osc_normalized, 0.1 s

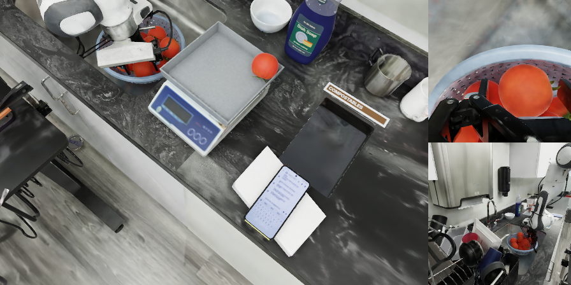R 471 -233 -71, 11 -12 -99, -69 70 -16, 79. Camera 135 -717 672, 35 22 -91, 63 -78 6

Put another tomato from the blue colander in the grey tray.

[0.001, 0.003, 0.002, 0.000, 0.000, 0.000, -0.79]
